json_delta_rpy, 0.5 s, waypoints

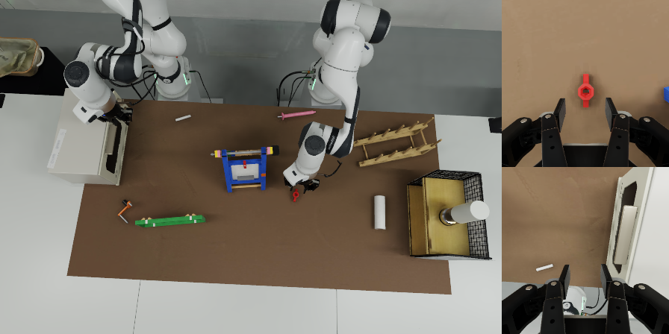R 398 -455 298, 0 0 -100, 6 -100 0, 42. L 579 225 71, 25 -4 -97, -18 -98 0, 53. Camera 875 42 1449, -27 -1 -96, -4 100 0

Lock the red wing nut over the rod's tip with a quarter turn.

{"right": {"position": {"x": 0.0, "y": -0.2, "z": 0.0}}, "left": {"position": {"x": 11.8, "y": -3.6, "z": -41.5}, "rotation": {"roll": -0.2, "pitch": -0.2, "yaw": -0.1}, "grip": 0.59}}
